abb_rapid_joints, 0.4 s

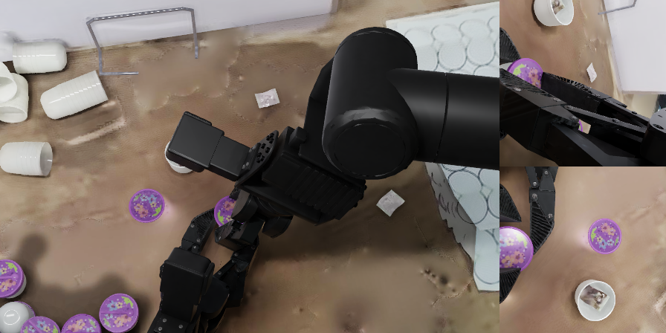R joints -66 -25 83 -94 -89 63 -25, 420 28 45, 19 29 -94, 85 -53 1, 46. L joints -31 46 -88 -102 49 -7 34, 414 34 17, 77 -48 -43, -53 -85 0, 42. Camera 157 61 828, 38 -8 -92, -19 -98 0
T_ROB_R: MoveAbsJ [-66.3,-25.0,82.9,-94.2,-88.5,63.4,-25.5], vmax, fine, tool0;
T_ROB_R: g_MoveTo 46.4;
T_ROB_L: MoveAbsJ [-31.5,46.3,-87.8,-102.4,48.6,-7.3,33.7], vmax, fine, tool0;
T_ROB_L: g_MoveTo 42.4;

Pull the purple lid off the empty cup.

T_ROB_R: MoveAbsJ [-67.1,-25.5,81.9,-95.4,-90.9,64.7,-27.2], vmax, fine, tool0;
T_ROB_R: g_MoveTo 42.6;
T_ROB_L: MoveAbsJ [-31.4,46.3,-87.9,-102.5,48.6,-7.3,33.7], vmax, fine, tool0;
T_ROB_L: g_MoveTo 40.0;
